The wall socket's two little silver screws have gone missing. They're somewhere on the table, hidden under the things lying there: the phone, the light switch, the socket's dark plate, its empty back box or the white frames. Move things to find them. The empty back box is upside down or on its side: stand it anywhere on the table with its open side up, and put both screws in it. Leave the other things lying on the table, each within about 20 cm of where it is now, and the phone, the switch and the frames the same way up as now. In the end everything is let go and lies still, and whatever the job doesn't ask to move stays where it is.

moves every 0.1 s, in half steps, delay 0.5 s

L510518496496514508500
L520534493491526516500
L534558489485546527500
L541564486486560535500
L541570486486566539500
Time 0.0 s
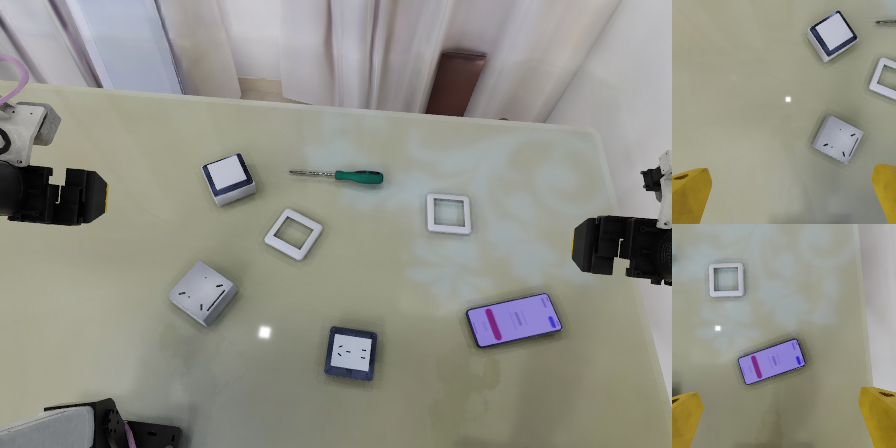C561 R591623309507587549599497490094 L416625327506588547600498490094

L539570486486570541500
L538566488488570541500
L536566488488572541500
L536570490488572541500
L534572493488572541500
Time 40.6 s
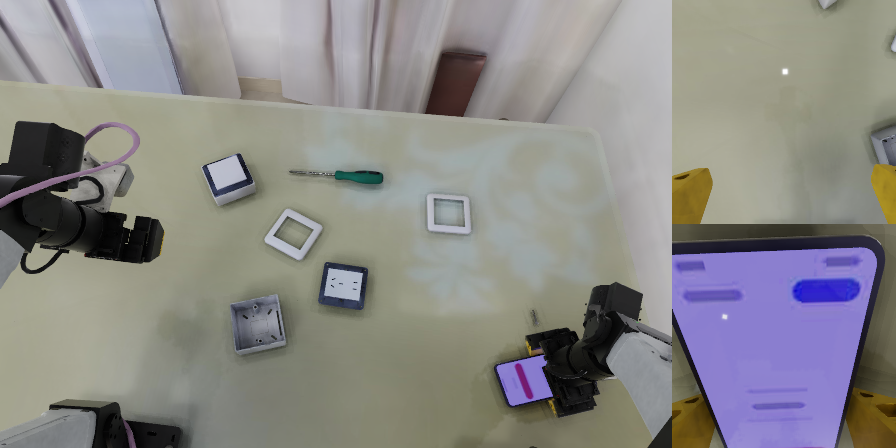C561 R594701284499600500520500402074 L424654325505595532599499488094

R500500500498500502515
hold
hold
R498502498
R498480496
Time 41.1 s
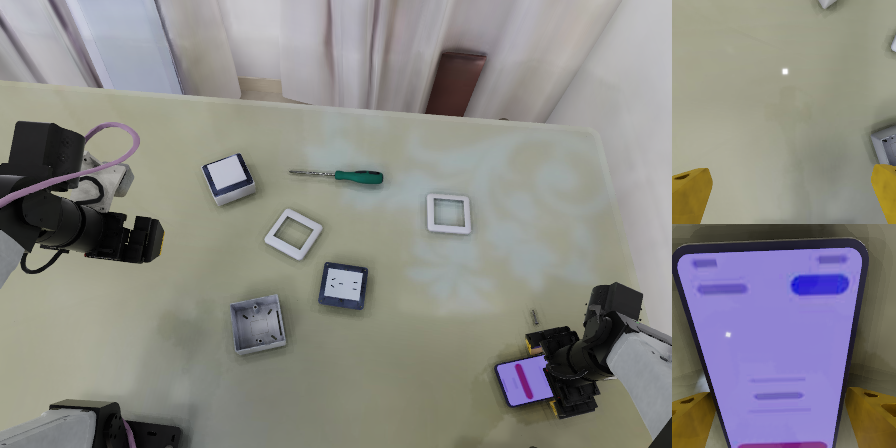C561 R594701284500600500520500402086 L423654325505595532599499488094

R498458498
R498440498
R498434496
R494454502498484502490
R492476508496466502490
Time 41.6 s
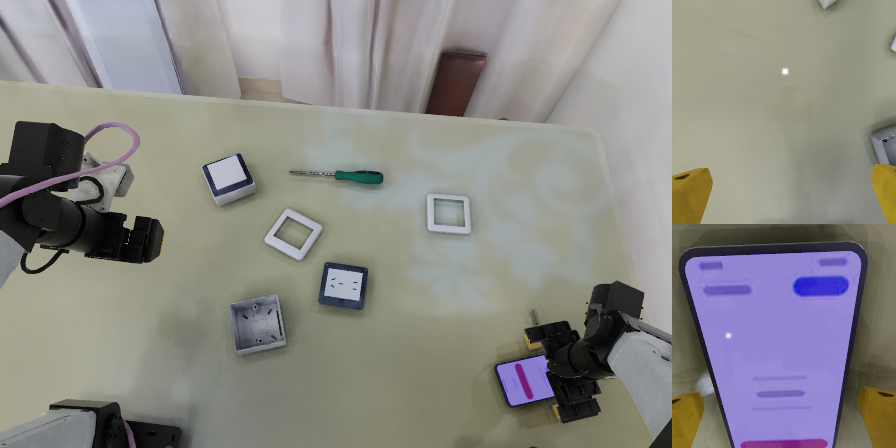C561 R594700284499600500520500402093 L423654325505595532599499488094

R493492524496444502478
R496498538496426502483
R498500550498416502474
R500500554500410500483
R500502554500408500474
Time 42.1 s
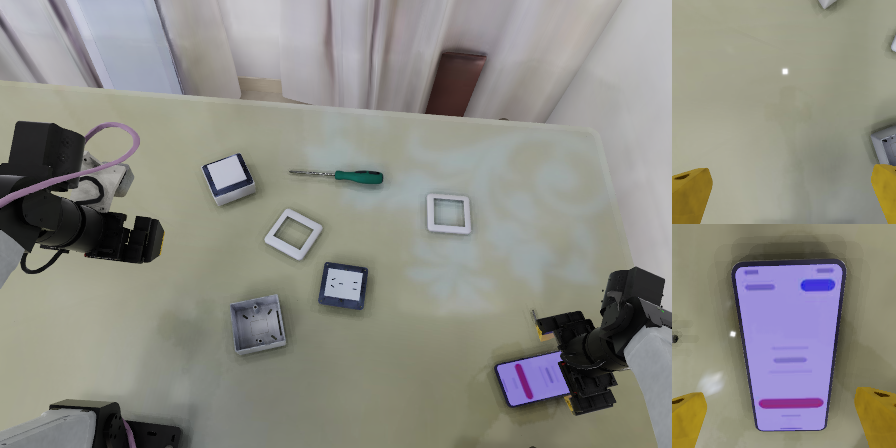C561 R595690286500600502522501403087 L423654325505595532599499488094

R498506556502406500483
R501510558502406500481
R503514558502404500489
R503516560504404500492
R503518562504404500500
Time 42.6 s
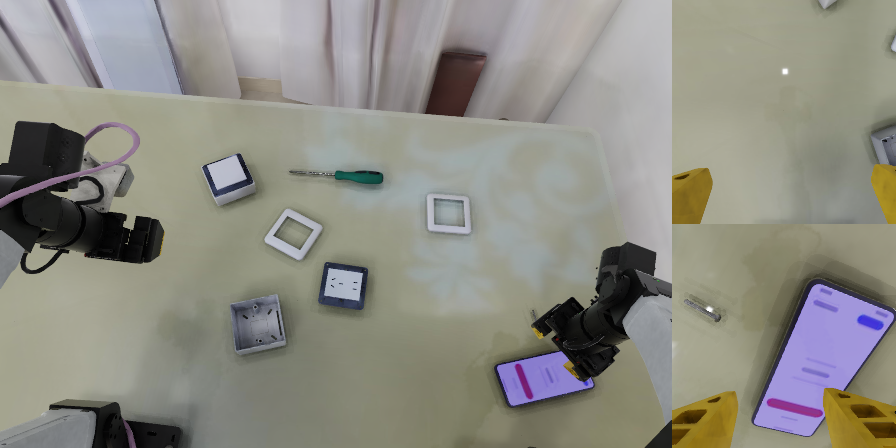C561 R595689294499600499560500420047 L423654325505595532599499488094

R502516556504416500500
R500516550504426500500
R499510532504450500500
R497508520504468500500
R497504512504482500500
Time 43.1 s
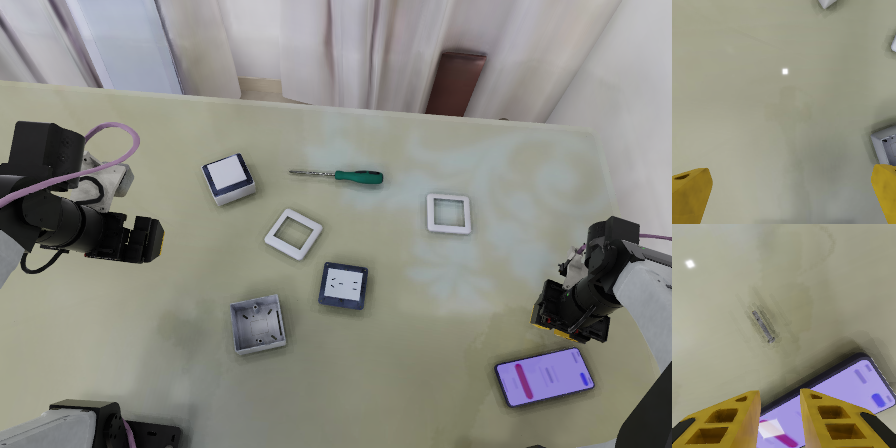C561 R596691304499600498593500463023 L423654325505595532599499488094

R496504510504488500500
R496504510502492502500
R496504510502494502500
R496504508
R496504506
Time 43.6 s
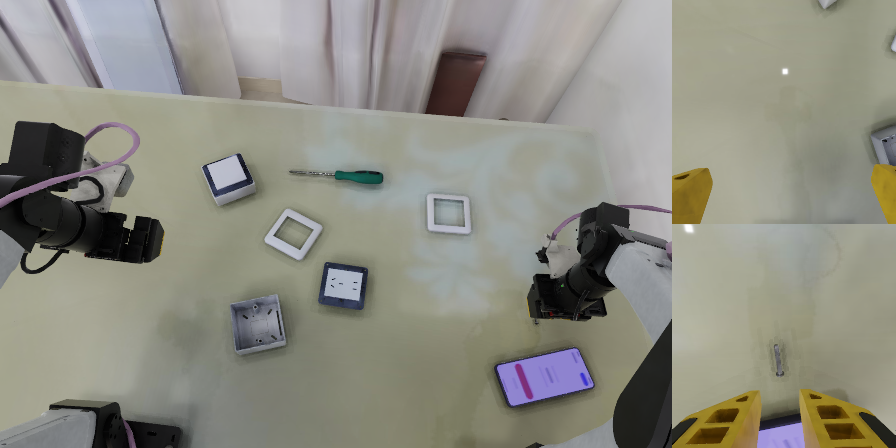C561 R596692310500600498600500496023 L423654325505595532599499488094

R498502504
hold
hold
hold
hold
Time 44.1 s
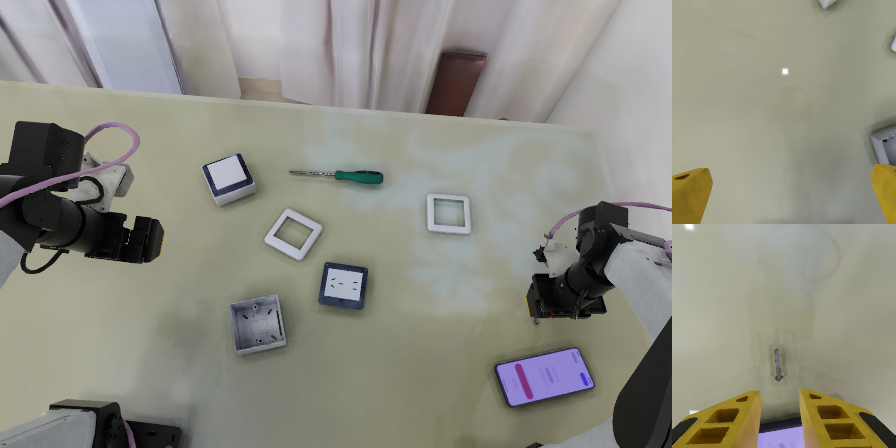C561 R596693310500600499600500500023 L423654325505595532599499488094

R498514498
R498524496
R496532494
R493536488
R493532488
R496524490
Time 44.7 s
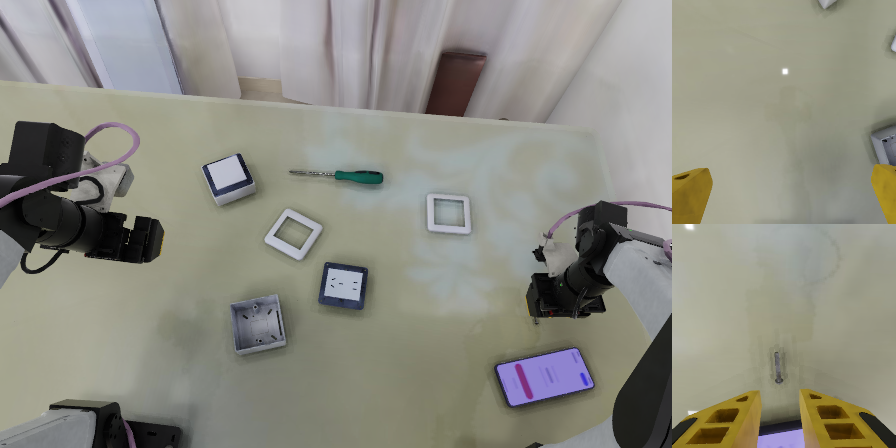C561 R596693311500600499600500500023 L423654325505595532599499488094

R496522492
R494524490
R493528488
R493526486
R493518488
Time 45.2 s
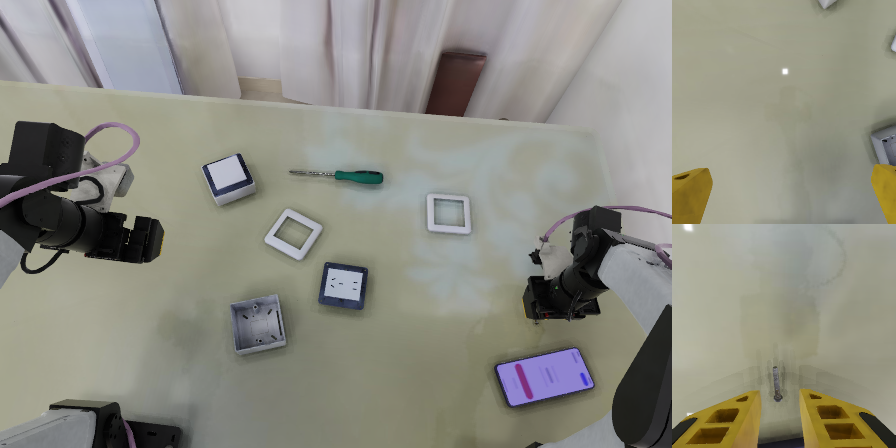C561 R597697311501600500600499500023 L423654325505595532599499488094

R493512488
R493510488
R493510486
R493510486
R493508488
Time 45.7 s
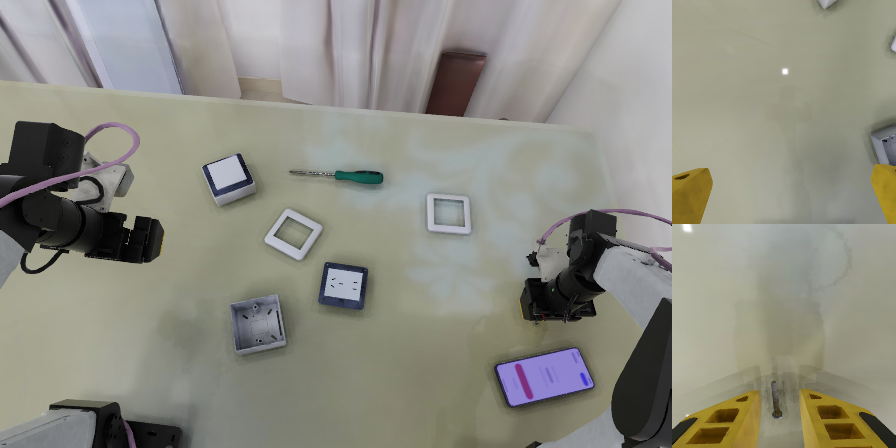C561 R597700312501600500600499500023 L423654325505595532599499488094

R496504494
R498502496
R498502496
R498502496
hold
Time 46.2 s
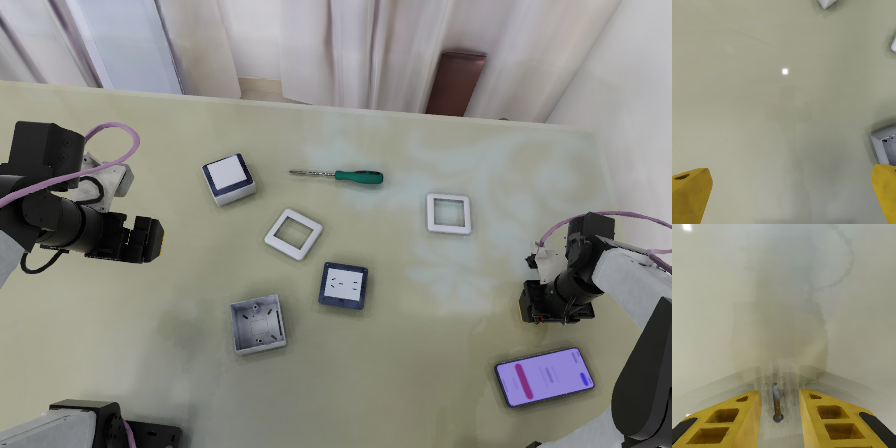C561 R596701311501600500600499500023 L423654325505595532599499488094

R498502496
R498502496
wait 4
R498502496500500500477
R498502496500500500477
R500502498500500500491
R500500498
hold
hold
hold
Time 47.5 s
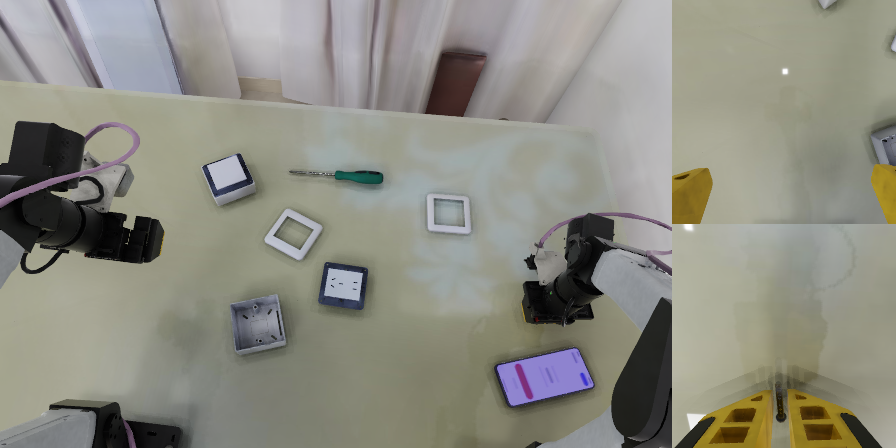C561 R596701311500600500600500500002 L423654325505595532599499488094

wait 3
R498472498
R496442496
R458424496498482500498
R424408505504466498498
R390416513508450498498
R376432505506444498498
R372448502504444498498
R372454502504442498498
R370456506506442500498
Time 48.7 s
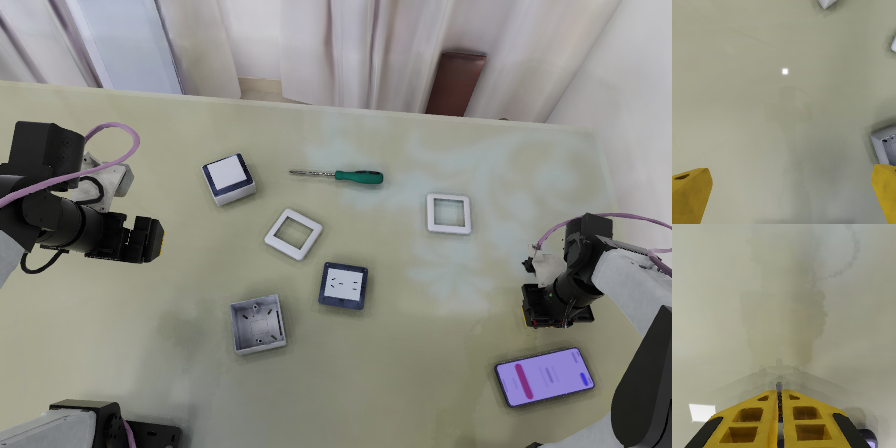C561 R592697308499600497600501505002 L423654325505595532599499488094

R370454512508444500498
R368458514510444502498
R366464512506442502498
R366472508504442500498
R364474508504440500498
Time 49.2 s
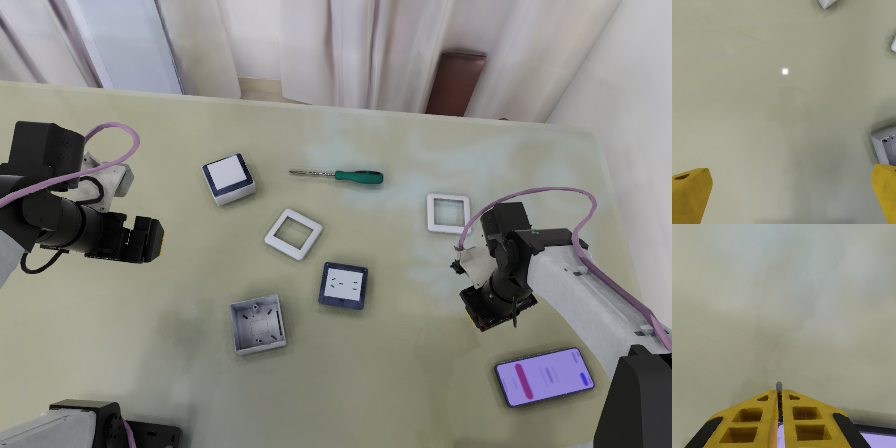C561 R564690307500600496590502544002 L423654325505595532599499488094

R362472508504440502498
R362472508504440502498
R362474508504440502498
R362476504502438500498
R364478502502436500498
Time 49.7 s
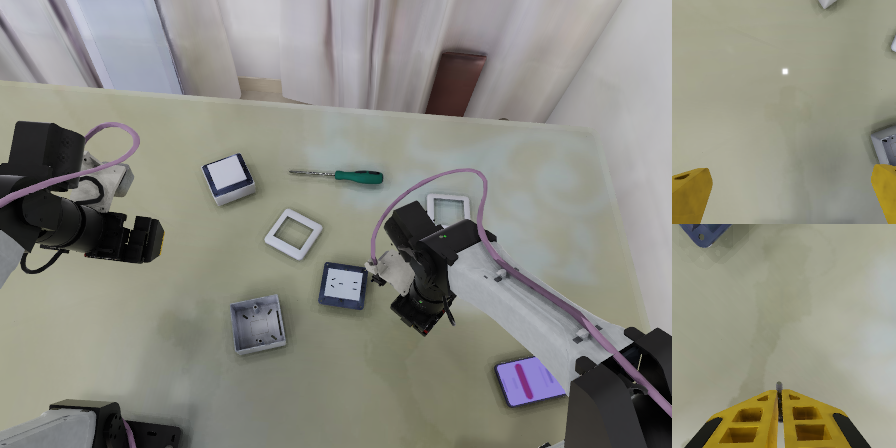C561 R536686306501600498565501576002 L423654325505595532599499488094

R364480500502436500498
R368486498502434500498
R368490498502434498498
R390494497500442498498
R412494498500450496498
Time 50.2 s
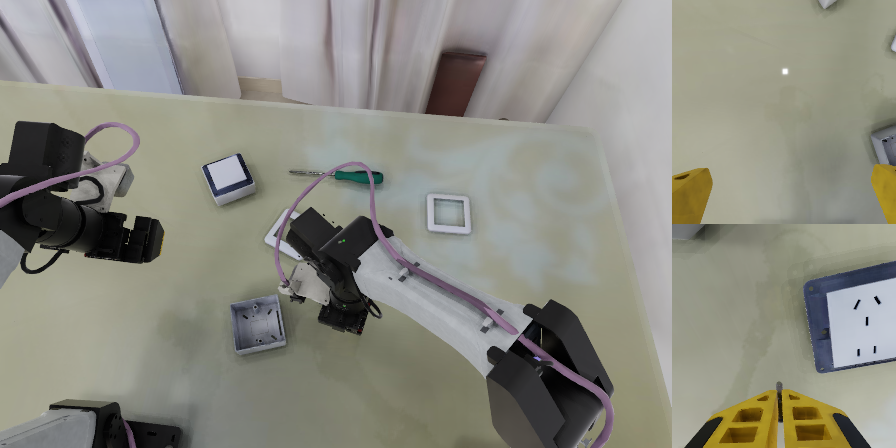C561 R506684306500600499529501596002 L423654325505595532599499488094

R460492498500468494498
R490488500500482496498
R512486499500490494498
R508486504500494498498
R504486506
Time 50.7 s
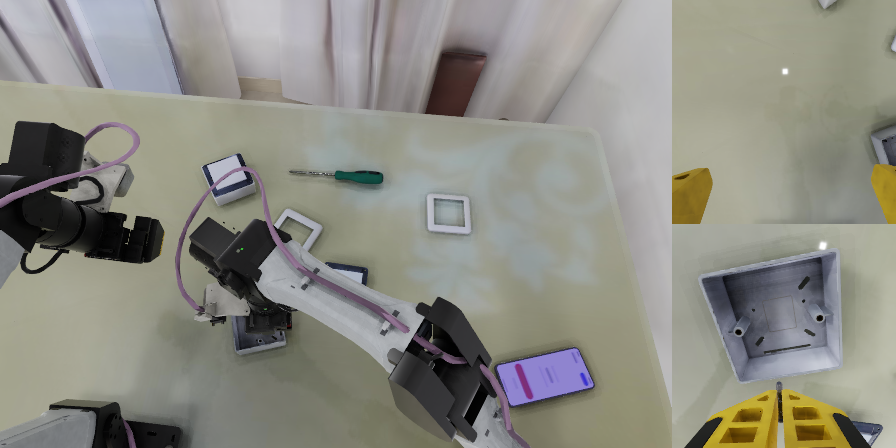C561 R477685305499600501490499599002 L423654325505595532599499488094

R500486508
R498486508
R498488506
R498494504
hold
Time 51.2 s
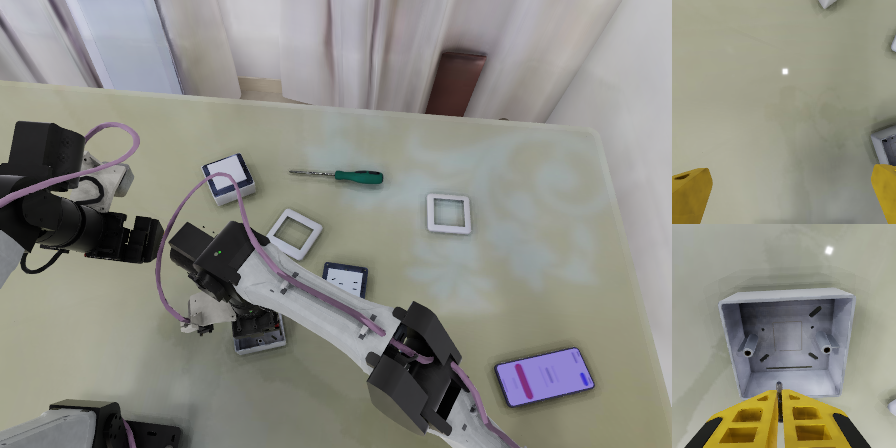C561 R473685304501600499480501598002 L423654325505595532599499488094

hold
hold
hold
hold
R500518504
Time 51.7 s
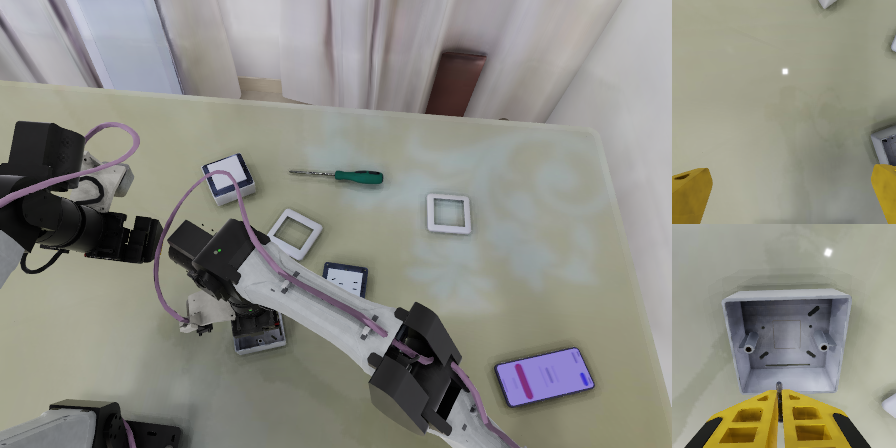C561 R473684304501600499478501598002 L423654325505595532599499488094

R498536506
R498552504
R498560504
R496558506
R492554508
R492538508
R494526508
R496518506
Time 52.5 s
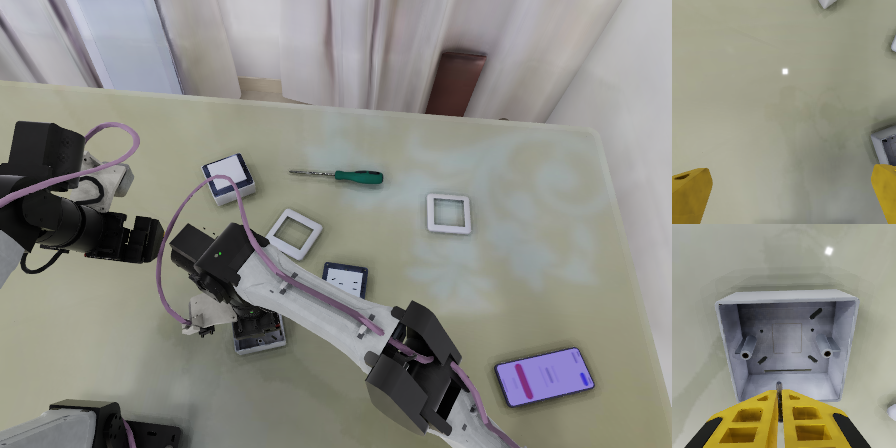C561 R474688304502600499478501598002 L423654325505595532599499488094

R498516504
R502514502
R504514502
R504510502
R500504502
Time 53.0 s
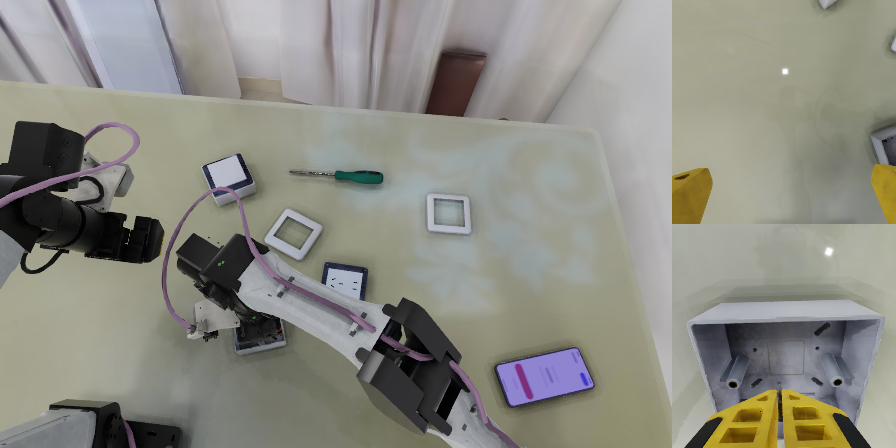C561 R473694305500600500478500597002 L423654325505595532599499488094

hold
hold
hold
hold
hold
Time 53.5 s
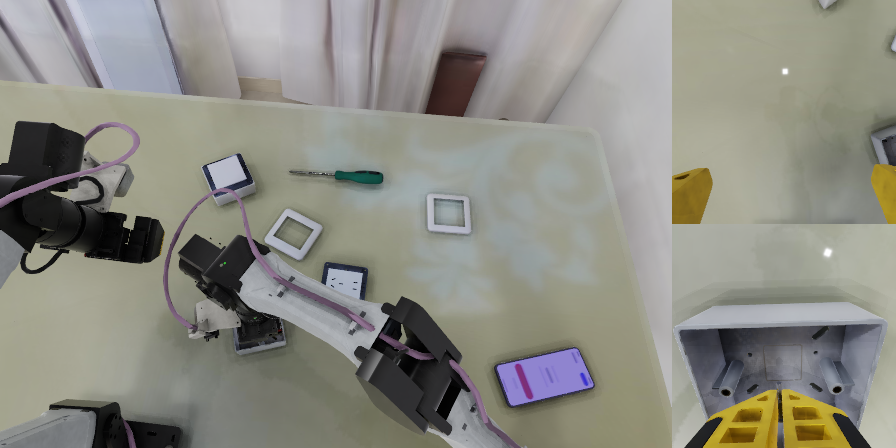C561 R473695305500600500478500598002 L423654325505595532599499488094

hold
R500498498500500500514
R500498498500502500511
R500498498500502500508
hold
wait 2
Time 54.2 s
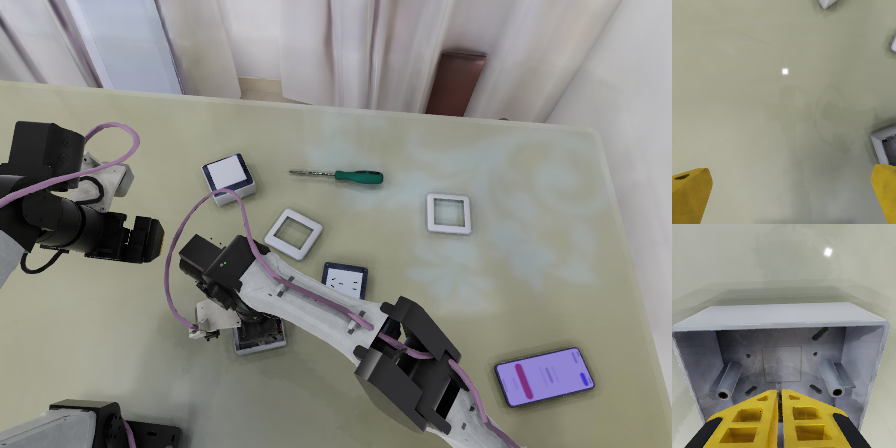C561 R473696305501600500478500598003 L423654325505595532599499488094

R500474500
R500450500
R500430500
R502424500
R538442494500514498507 L520514509498504500500
R570462493498528498507 L543528520494508500500
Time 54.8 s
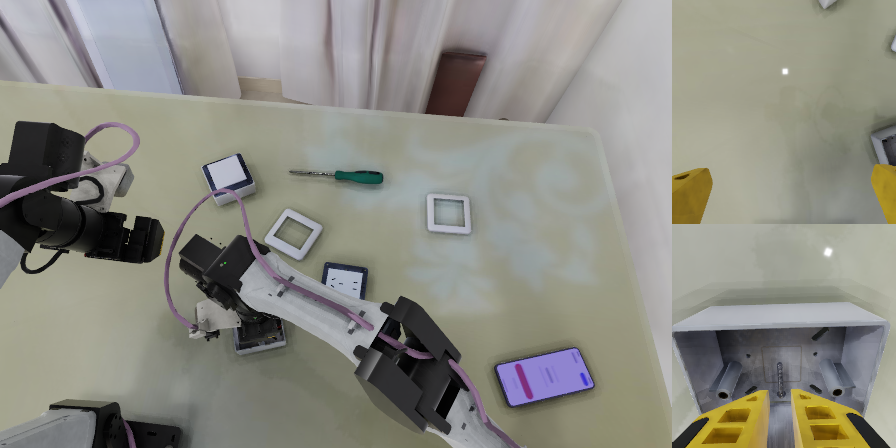C561 R473696305501600500478500598013 L423654325505595532599499488094

R610466493500548500516 L574550533488514503500
R617440511511562514512 L594564544486516501500
R613422521519572523517 L600566552488514503500
R607420525523574525511 L601560558492512500500
R603432524523574523518 L603554562494512502500
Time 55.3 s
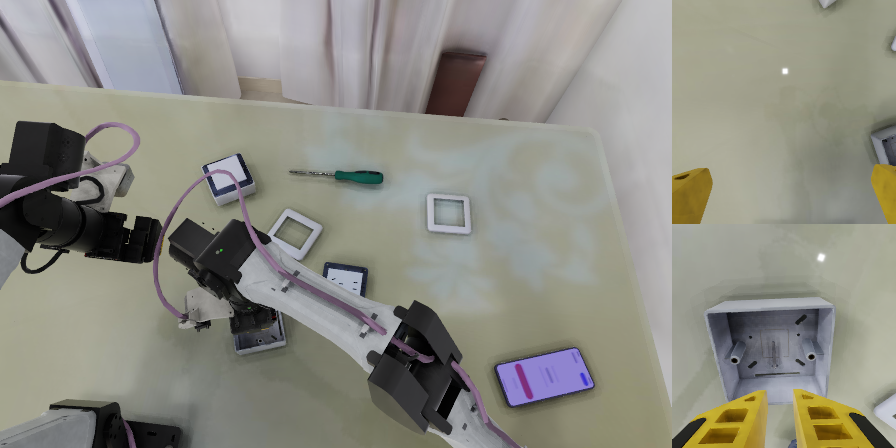C561 R474686305500600500480500598017 L424655325505595531599499487094

R607446519519574521512 L605554561494512502500
R613450517519574519517 L607558557492514502500
R617448517519574517511 L604562553490514504500
R619444517519574517516 L604562549488514507500
R621446515519574515510 L604564547488514507500
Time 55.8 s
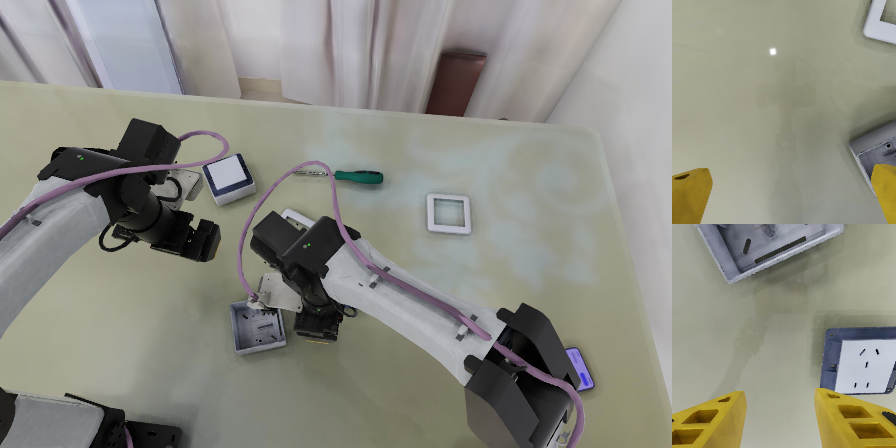C561 R501679304500600501519499598044 L442669332506598516596498473094

R625450511519572513514 L602566542486516509500
R624454509519572513509 L600568534484516511500
R626454504517570511512 L581560522484514511500
R628456504517570511507 L564550509484512511500
R628456500514568509509 L530530493486506511500
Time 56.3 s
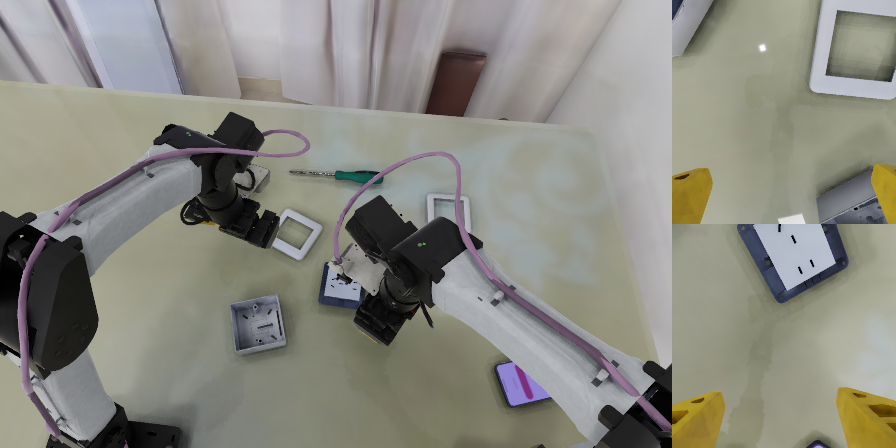C561 R530670306494599511566495575072 L466683346505600508592498460094

R628458498514568509505 L507516486488504509500
R626460496514566509500 L495508478490502508500
R624460497514564509500 L495508482492502506500
R604460499514554509500 L497508486494502504500
R582460504516544507500 L499508488494502504500
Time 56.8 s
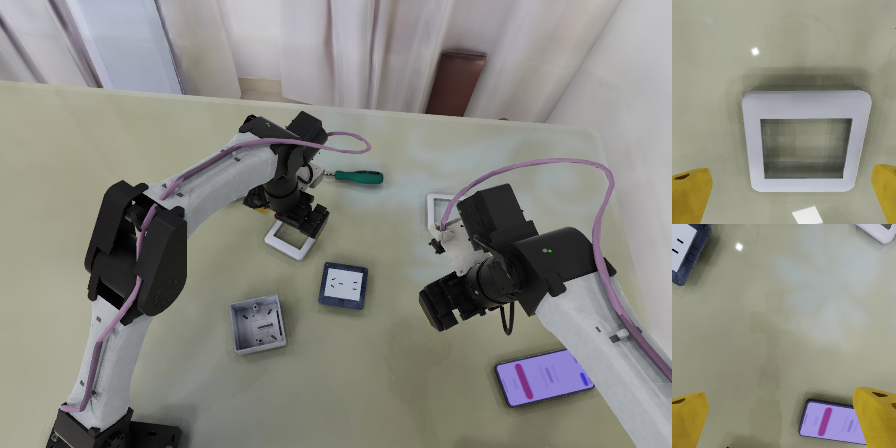C561 R554662308496597522592495539089 L483693354503600503588499452094

R542464508516524505500 L500508490496502504500
R512472509514510503500 L502506492
R496476508512502503500 L502506494
R496478508512502501500 L500504496
R496478508512502501500
